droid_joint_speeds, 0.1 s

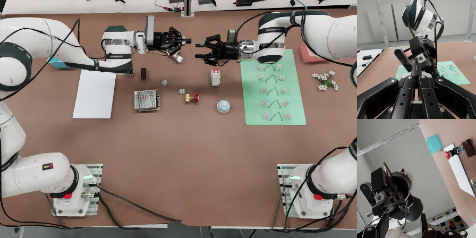R joints 3 31 24 -114 103 113 -33, 527 -36 252, 2 100 0, -44 1 -90, 46. L joints 13 42 -48 -105 -91 127 148, 552 4 286, -2 -100 0, -100 2 -9, 3. Camera -53 25 1032, 33 3 -94, 0 -100 -3

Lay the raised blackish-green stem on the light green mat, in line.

[0.04, 0.01, 0.02, 0.02, 0.05, 0.06, 0.06, 0.77, 0.00, 0.00, 0.00, 0.00, 0.00, 0.00, 0.00, 1.00]
